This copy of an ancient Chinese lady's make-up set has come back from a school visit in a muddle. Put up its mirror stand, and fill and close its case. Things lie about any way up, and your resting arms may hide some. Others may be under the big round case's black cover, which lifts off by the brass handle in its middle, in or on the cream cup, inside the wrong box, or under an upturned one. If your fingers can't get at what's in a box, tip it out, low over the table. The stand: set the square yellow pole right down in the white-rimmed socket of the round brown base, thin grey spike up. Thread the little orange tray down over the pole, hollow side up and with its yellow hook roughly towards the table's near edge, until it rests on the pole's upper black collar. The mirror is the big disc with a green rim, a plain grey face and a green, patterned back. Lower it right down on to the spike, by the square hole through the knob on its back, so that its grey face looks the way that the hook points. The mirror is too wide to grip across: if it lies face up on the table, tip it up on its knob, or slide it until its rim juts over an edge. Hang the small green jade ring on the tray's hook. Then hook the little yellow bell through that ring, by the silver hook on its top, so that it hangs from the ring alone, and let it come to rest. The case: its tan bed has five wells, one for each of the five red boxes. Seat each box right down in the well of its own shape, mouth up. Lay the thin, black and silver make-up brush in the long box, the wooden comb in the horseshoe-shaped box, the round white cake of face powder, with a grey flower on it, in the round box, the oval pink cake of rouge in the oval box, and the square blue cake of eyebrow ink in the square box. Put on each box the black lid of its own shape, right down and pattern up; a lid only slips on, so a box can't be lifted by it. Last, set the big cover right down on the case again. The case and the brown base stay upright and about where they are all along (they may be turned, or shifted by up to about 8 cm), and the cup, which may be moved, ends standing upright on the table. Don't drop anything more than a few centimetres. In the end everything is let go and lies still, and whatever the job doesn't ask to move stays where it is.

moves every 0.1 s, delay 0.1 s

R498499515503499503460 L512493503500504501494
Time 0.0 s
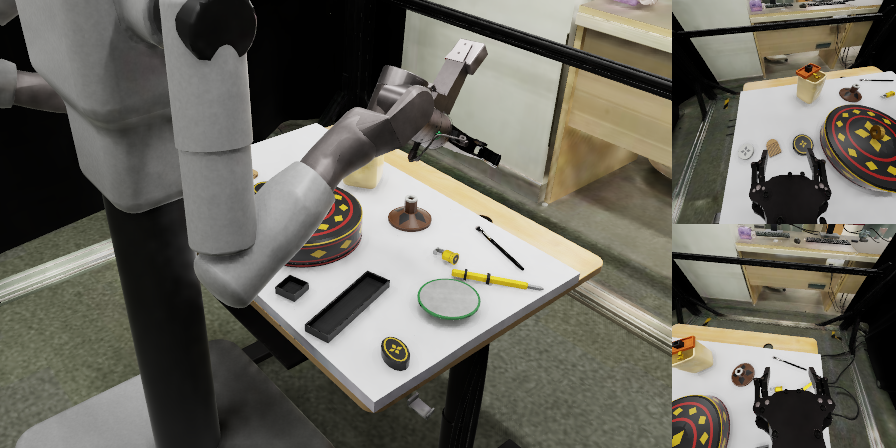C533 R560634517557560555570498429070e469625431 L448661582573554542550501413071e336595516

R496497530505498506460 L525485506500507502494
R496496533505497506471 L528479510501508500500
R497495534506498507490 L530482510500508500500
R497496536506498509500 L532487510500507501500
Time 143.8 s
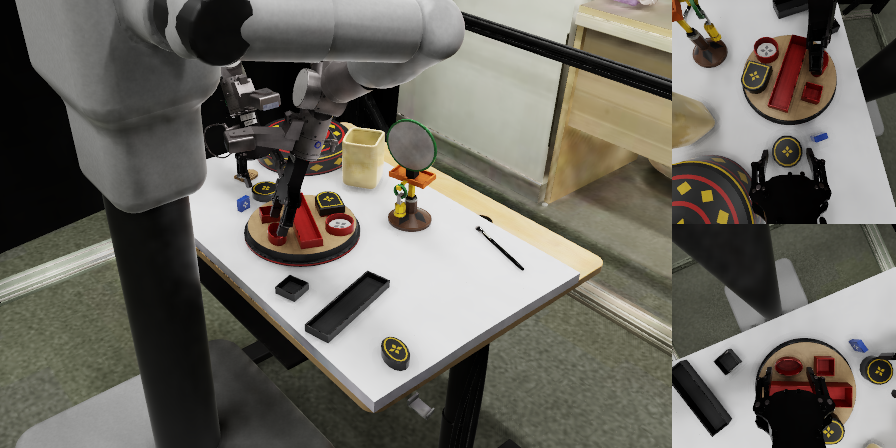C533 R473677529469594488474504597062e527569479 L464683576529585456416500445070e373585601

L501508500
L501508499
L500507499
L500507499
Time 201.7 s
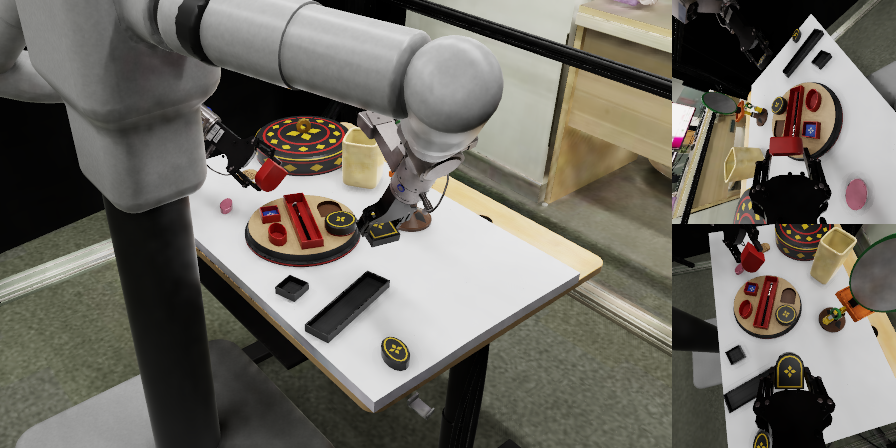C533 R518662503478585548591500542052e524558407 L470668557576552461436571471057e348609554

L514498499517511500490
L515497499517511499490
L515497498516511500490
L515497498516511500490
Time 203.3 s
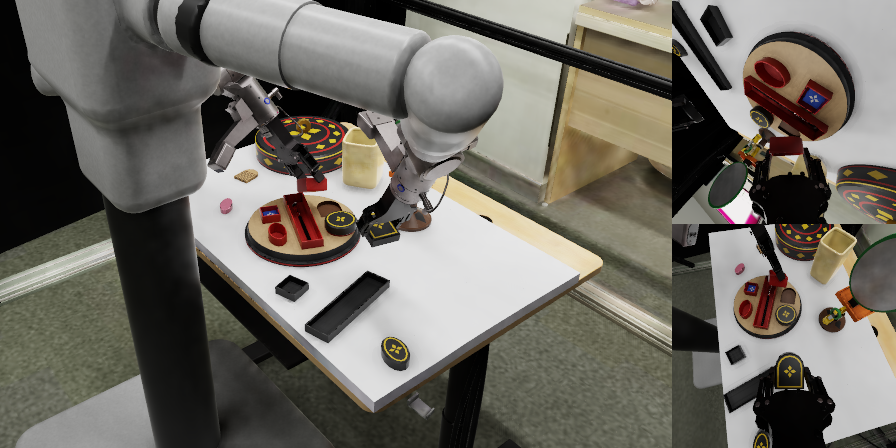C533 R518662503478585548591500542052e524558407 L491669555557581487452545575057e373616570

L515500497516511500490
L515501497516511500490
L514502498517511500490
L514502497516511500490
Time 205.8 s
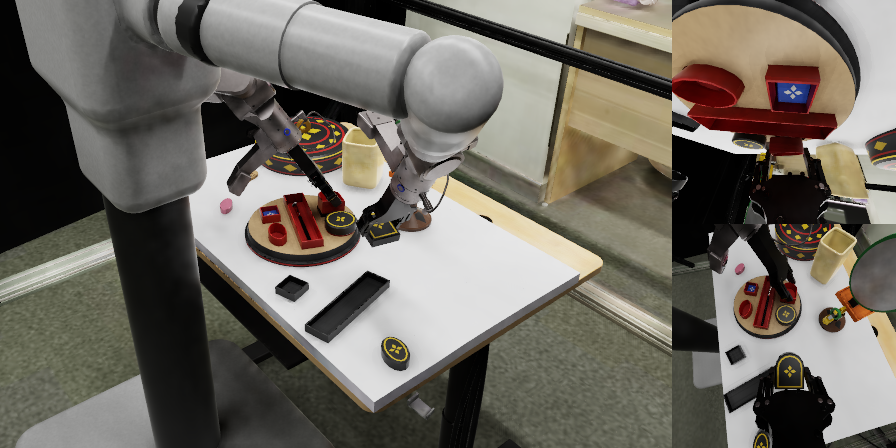C533 R518662503478585548591500542052e524558407 L500678553556583505474512596057e386617574

L499505501
L499504503
L501502505
L502501507
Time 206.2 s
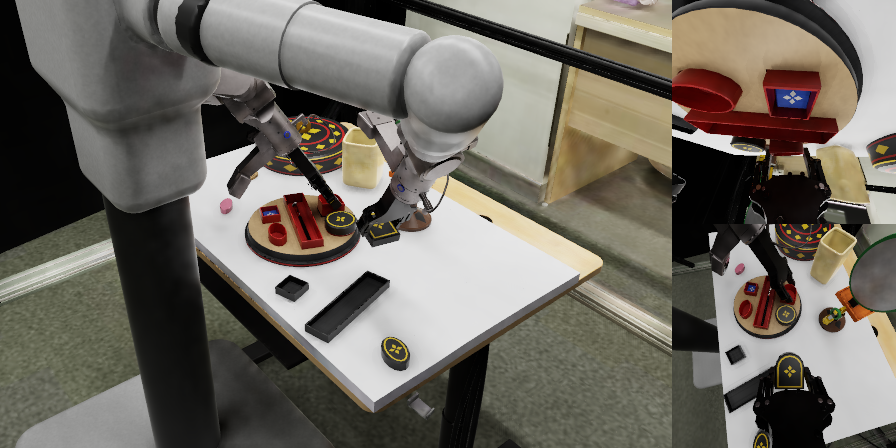C533 R518662503478585548591500542052e524558407 L500679554556583504474512596057e386617575

L502500508
L501500507
L500500505
L500500504
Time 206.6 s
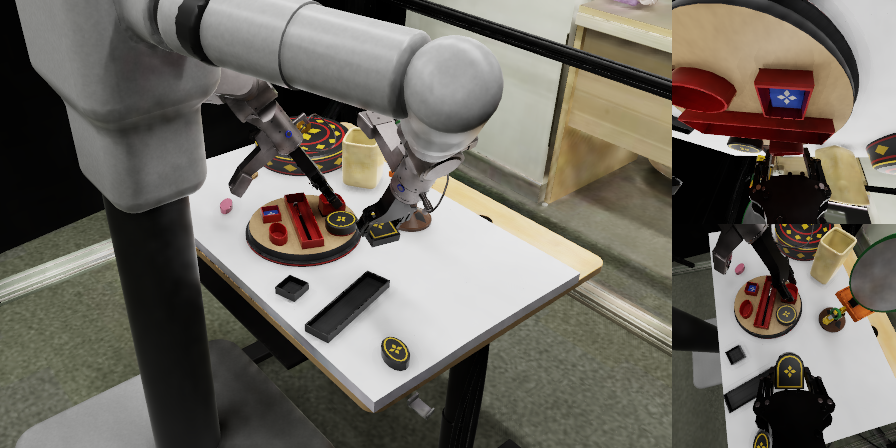C533 R518662503478585548591500542052e524558407 L501679555555583504475513596057e387617575

L500501503
L500501503504500499490
L500502502507500497490
L499502500509499497490
L498503498509499497490
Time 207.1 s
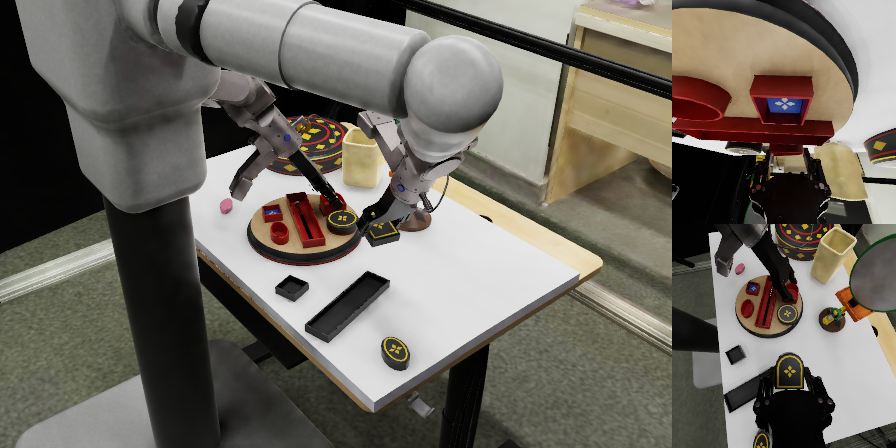C533 R518662503478585548591500542052e524558407 L501680555558581511474505597057e386617575

L498502498504500498490
L498501498
hold
hold
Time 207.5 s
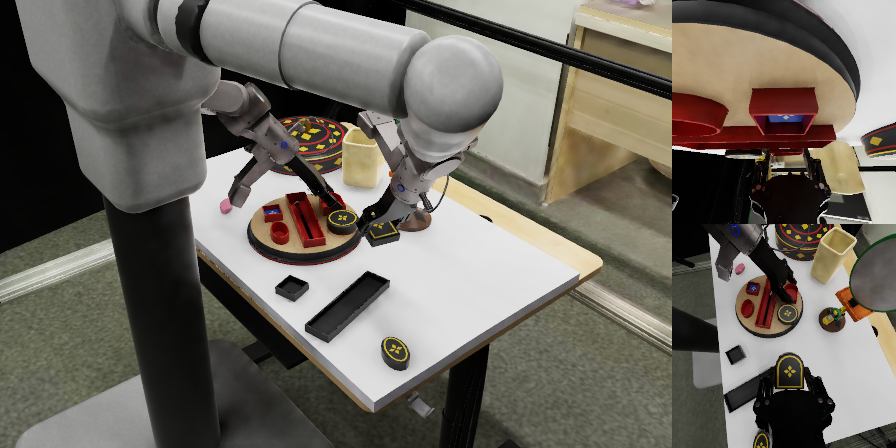C533 R518662503478585548591500542052e524558407 L501680555560579514475502597057e386617574

L499501500500500501514
L499501500500500501507
hold
hold
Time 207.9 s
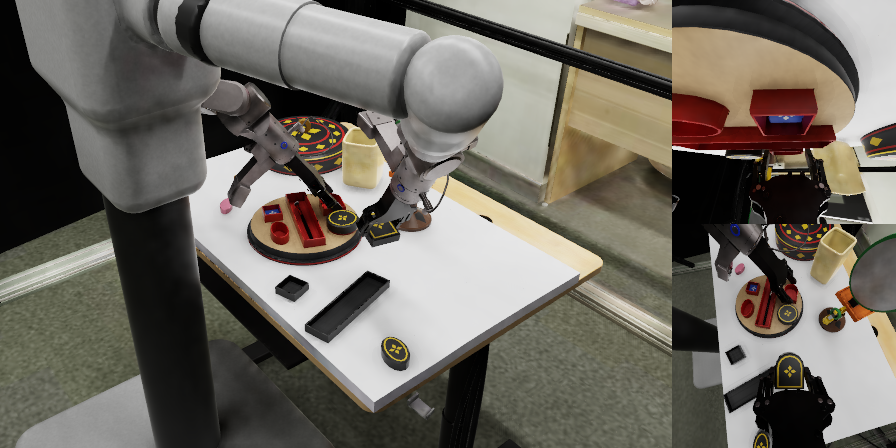C533 R518662503478585548591500542052e524558407 L500681555559579514475502597064e386617574

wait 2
L500490500
L500481500
L502485500
L501495501
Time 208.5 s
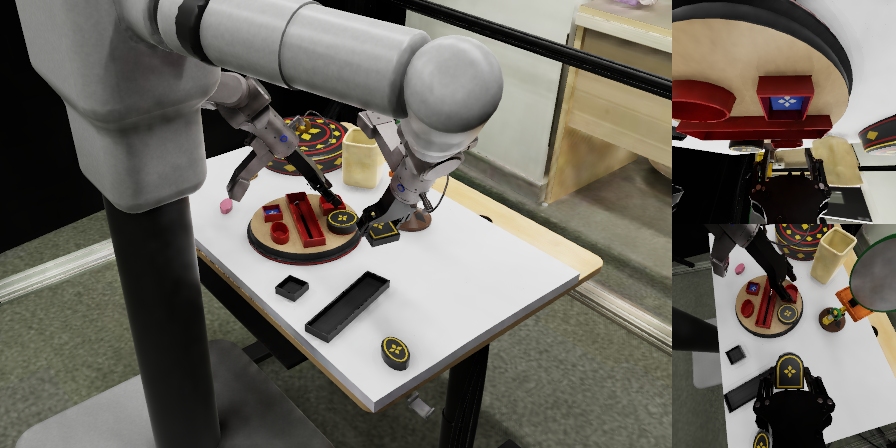C533 R518662503478585548591500542052e524558407 L501676555559580514474502597064e386617574

hold
hold
R504500496 L488498510497496504492
R507500491 L477495519494492509492
R510501489 L473494525494490511495
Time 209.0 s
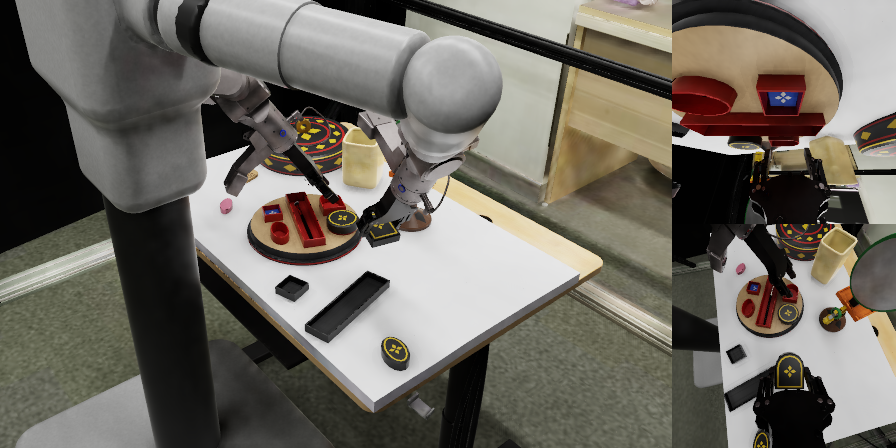C533 R519662502477585548591501542052e523558406 L496676558552584514469504595058e384617574

R510501489 L473495525493490511500
R510500489 L473497525493490510500
R510500489 L473497526494490510500
R510500490 L473498525493490511500
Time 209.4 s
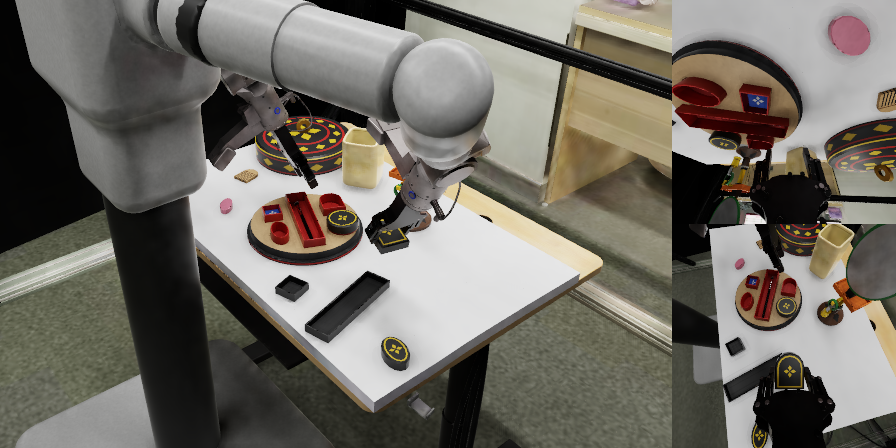C533 R523662497477585548591501542052e521557403 L484674568536593510455507589057e381615576

R509500490 L473498525493490511500e498486521
R508500491 L473500527494489511500e498480529
R507500492 L473500531496490512500
R505500496 L473502528495490511500
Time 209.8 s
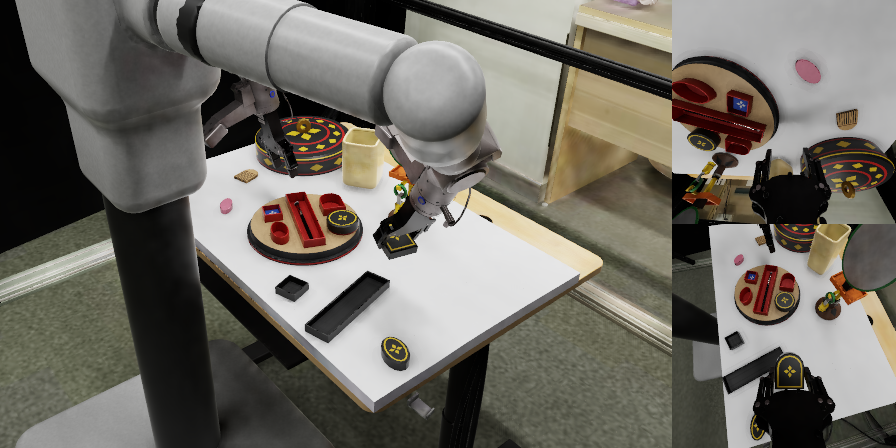C533 R525662494477585548591501542052e520557401 L472674577518598503441508581057e380609583

R503501498 L473503528494490511500
R501500500 L474504527495491511500e500467531
L477504527496492510500e501472525
L479504523497493509500
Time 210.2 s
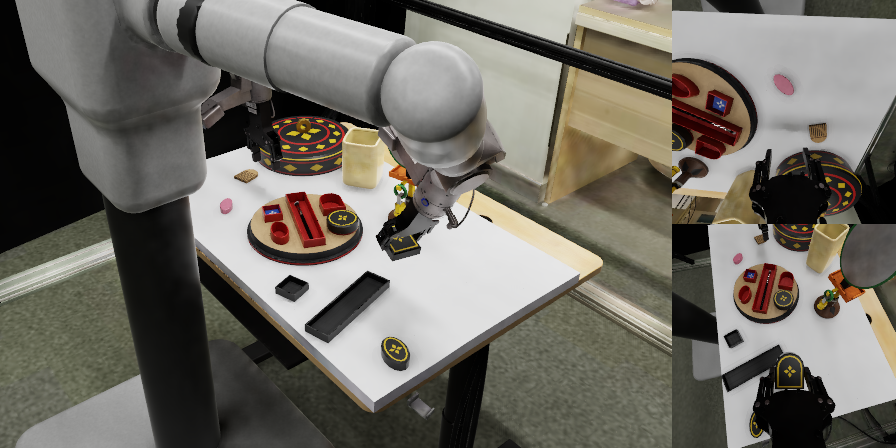C533 R526662493478585548591500541052e520557400 L462676585503600495430506572057e380600593

L482504520497493508500
L490503511498496504500
L492503510499497503500
L491504508498497504500e503486510
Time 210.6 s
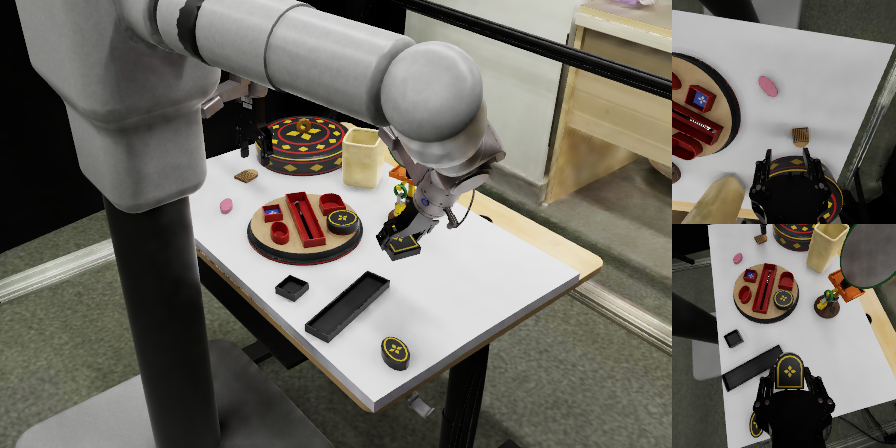C533 R526662493478585548591500541052e520557400 L457677590496600491426503567057e380594597

L492503508499497504500e504483512
L493502509500498503500
L494502506499498502500
L494503506499498502500
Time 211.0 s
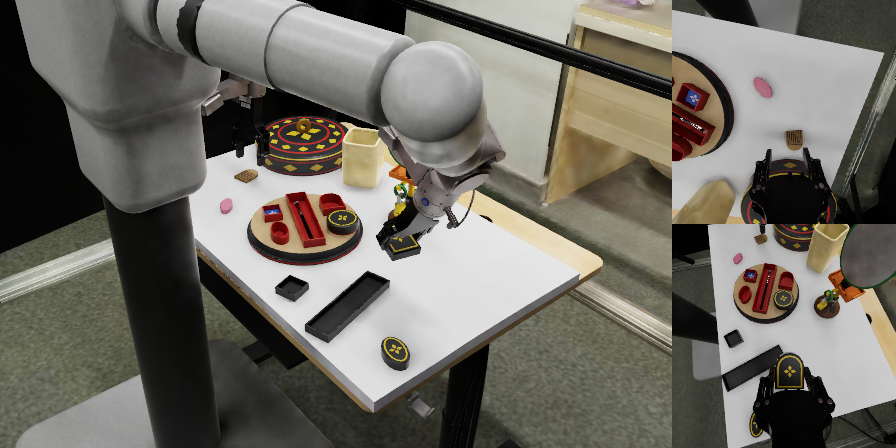C533 R526662493478585548591500542052e520557400 L454678593492599489423501564057e381590600

L496502505e504487508
L496502504499498502500e505484510
L494501507499498503500
L495502507
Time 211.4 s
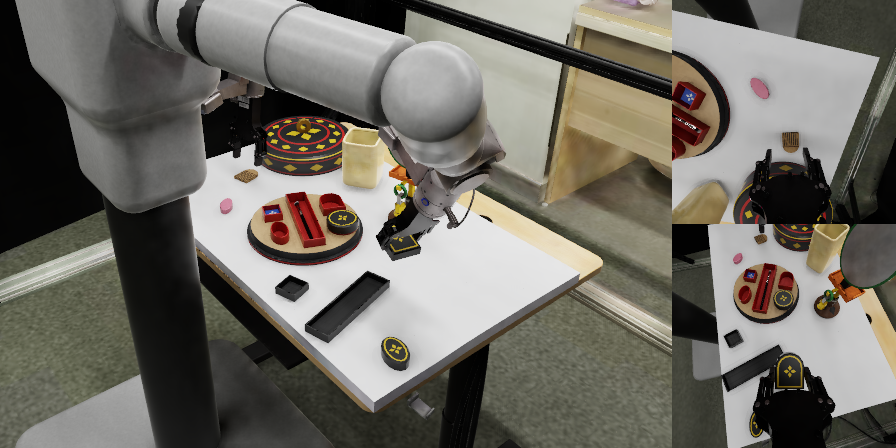C533 R526662493478585548591500542052e520557400 L452679594490599486422501562057e382587602

L497501504
L498501501e502494503
Le502494503
hold
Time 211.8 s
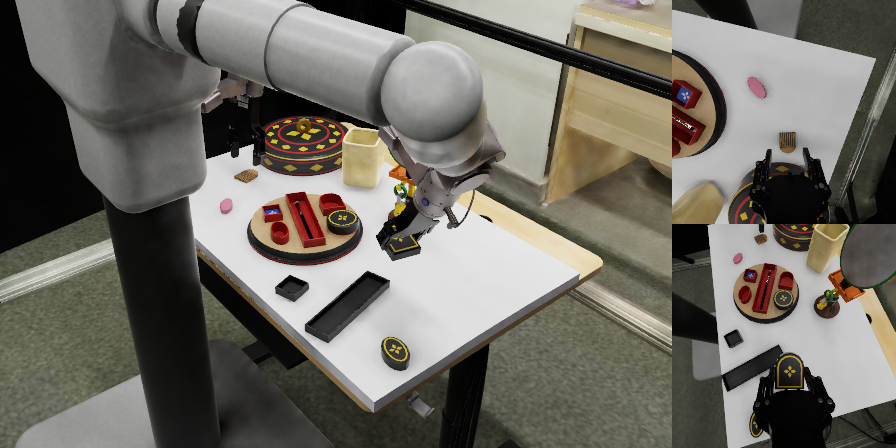C533 R526662493478585548591500542052e520557400 L451679595489598486422500562057e383586603

hold
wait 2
L500508500
L500515500
L499517499
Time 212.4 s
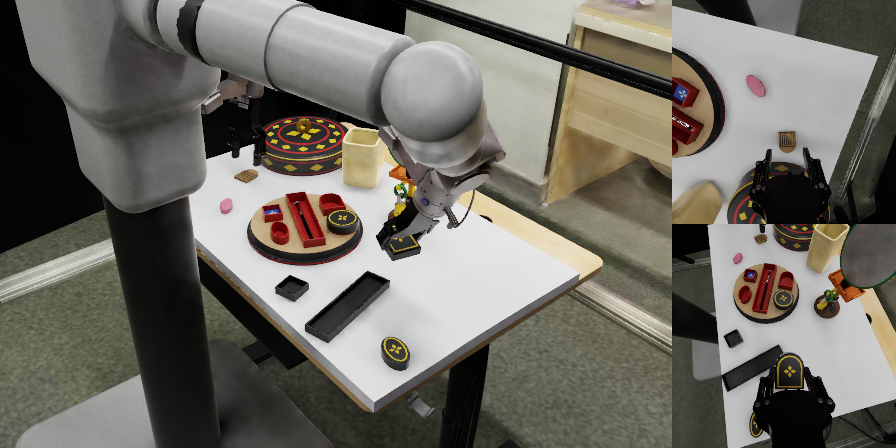C533 R526662493478585548591500542052e520557400 L452681596490599487421500562057e383585603

L498514498e508498502
L498512499e508496503
L499509502
L500508502
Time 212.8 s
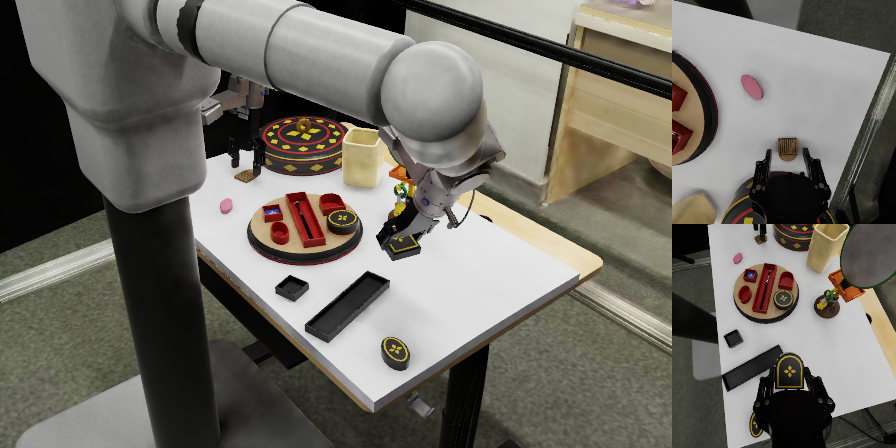C533 R526662493478585548591500542052e520557400 L451686595490599486421500562057e385586603

L501508500
L499506499
L498506498e506497502
L499507499e507497502
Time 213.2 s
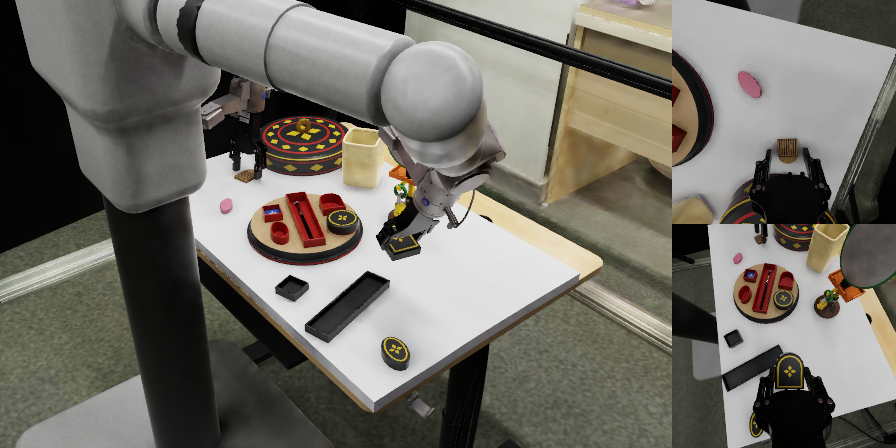C533 R526662493478585548591500542052e520557400 L452689595490598486421501562057e386586603

L499505502
L501502501
hold
L500502500500500501460
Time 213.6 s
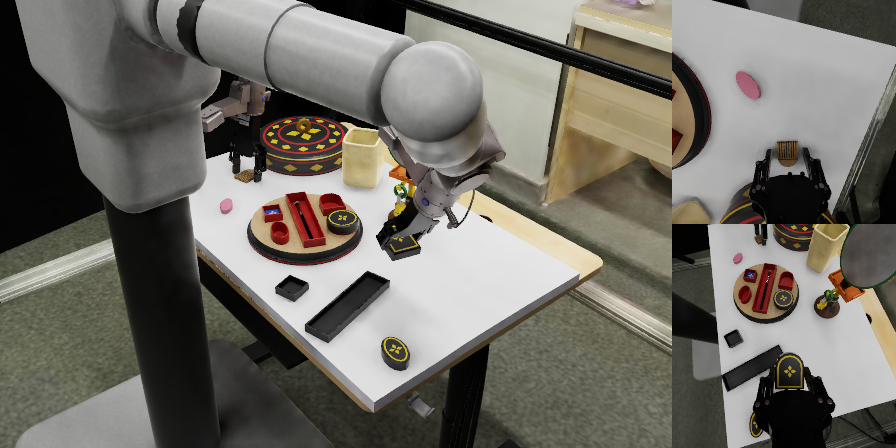C533 R526662493478585548591500542052e520557400 L452689595490599486421500562057e387585604

L499502500500500501460
L500502498500501500460
L500501498500501500465
L499501498500500500465
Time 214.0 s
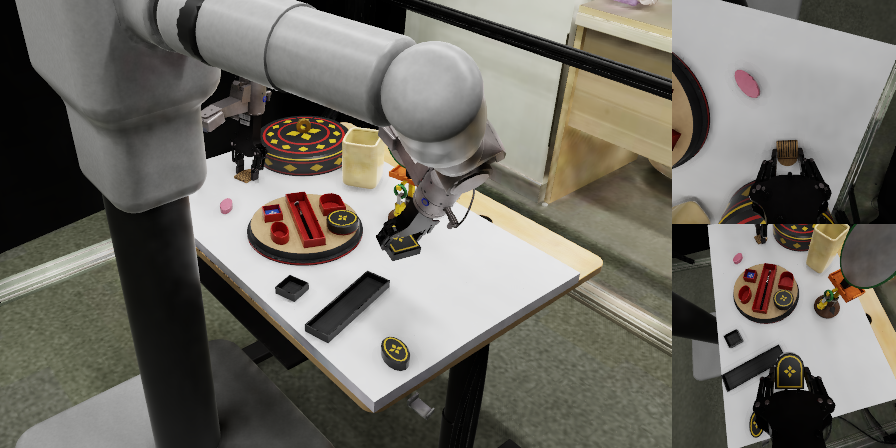C533 R526662493478585548591500542052e520557400 L452689596489599487422500562037e388585604

L499501498500500500465
L499501499
L499501499
L498501499
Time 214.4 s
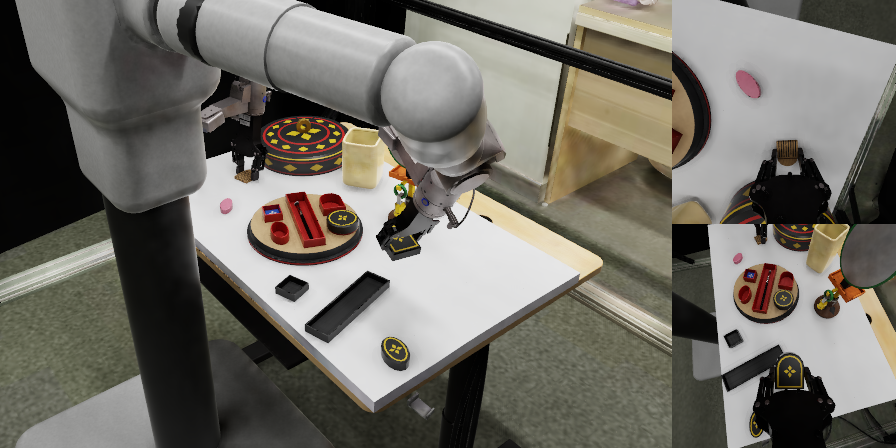C533 R526662493478585548591500542052e520557400 L452689595490599487422500562037e387585604

L498501499
L498502500
L499502500
L499502500
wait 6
L500488498
L502474497500498501490
L515466490500492500490
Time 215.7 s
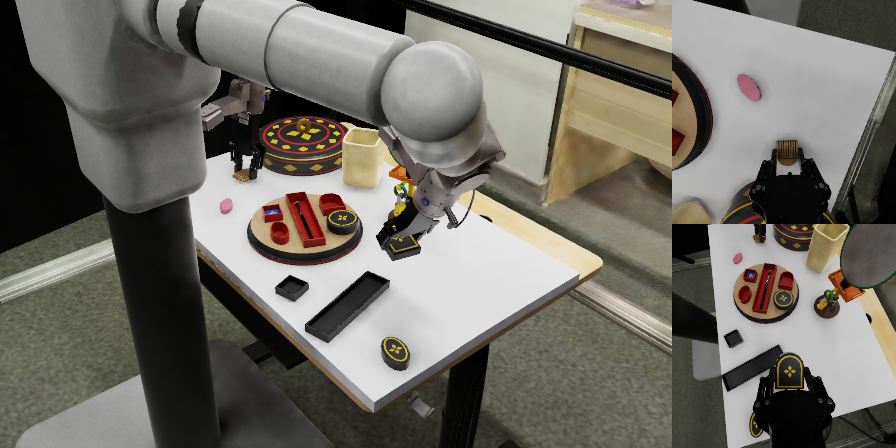C533 R526662493478585548591500542052e520557400 L451685594488598486421499561037e387584604

L526467482500487499490
L529474477500488499490
L528481477500490499490e518491505
L525485479500491499490e519488505
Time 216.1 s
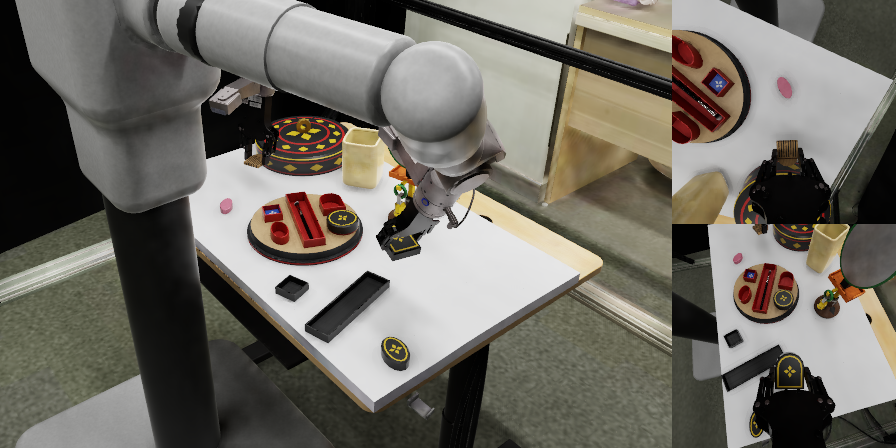C533 R526662493478585548591500542052e520557400 L462675586491598483410500544037e390582605

L525487482501491499490
L527490478501490500490
L526491477500491500490
L527494476500491499490e526495500
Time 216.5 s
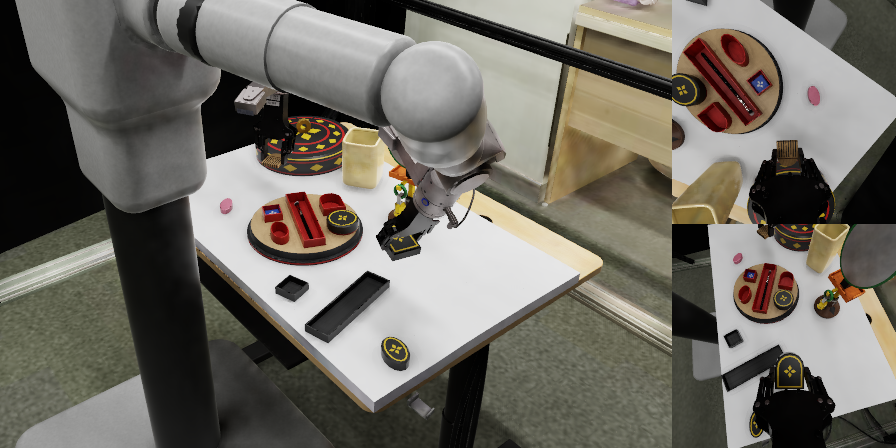C533 R526662493478585548591500542052e520557400 L471671578494598484405499531037e399581605

L528497476500490499490e528493499
L525499480501492500490
L525500479500490500490
L527502476500487500490
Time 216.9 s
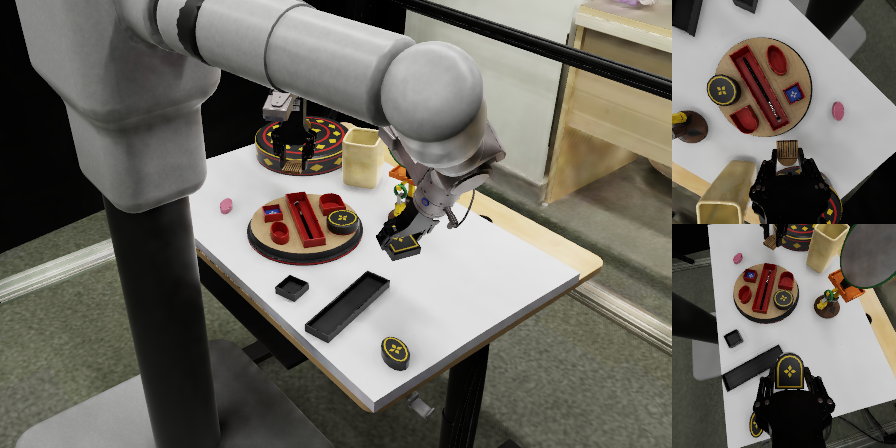C533 R526662493478585548591500542052e520557400 L482670569497599483401500516037e408580604

L519502482500491500490e522494496
L516502483499491500490e520491497
L519502488501487500490
L521502484500485500490
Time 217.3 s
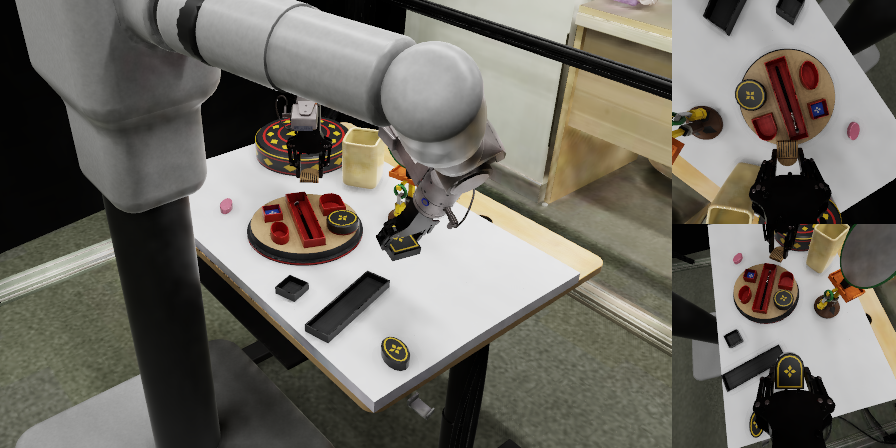C533 R526662493478585548591500542052e520557400 L490671562500599483400500498037e416580602

L517502484500486500490
L510501489500492500490e511497496
L506505491499496500490e511495497
L507507497501496500490
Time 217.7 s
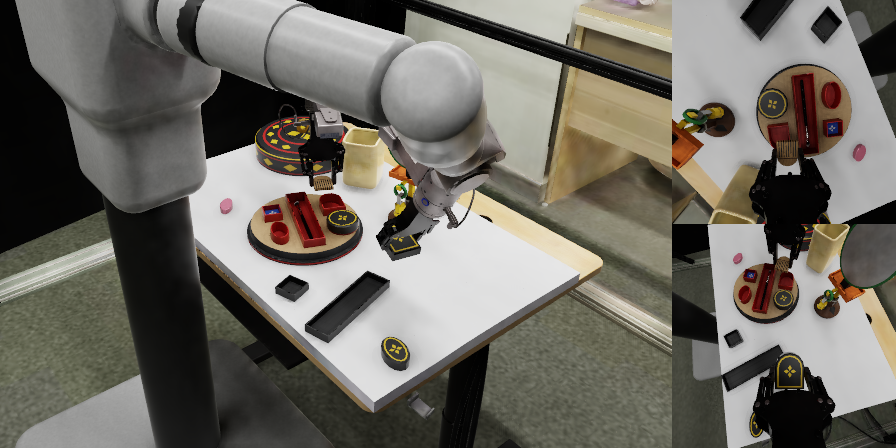C533 R526662493478585548591500542052e520557400 L495672556503598482401500484037e421582599

L506508496501497500490
L505507494500498500490
L504506495499498501490
L504505495499498501490
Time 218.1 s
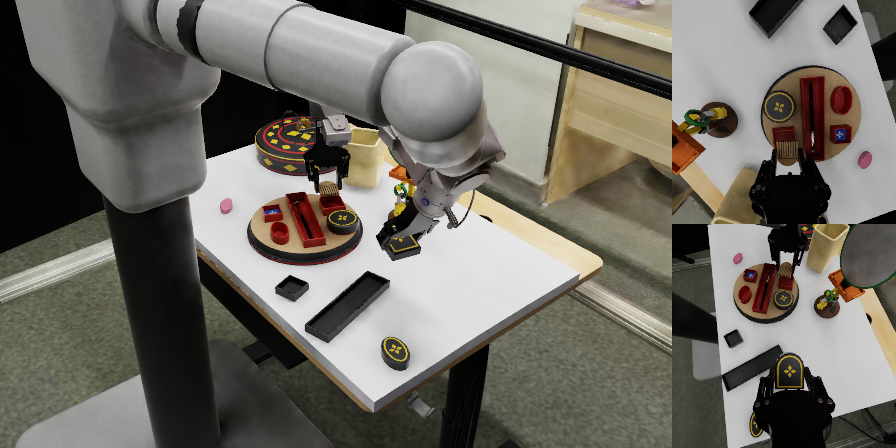C533 R526662493478585548591500542052e520557400 L498675555503598483402500480037e424582598

L504505496500497500490
L503505495e506498498
L502504495e506496499
L502501500
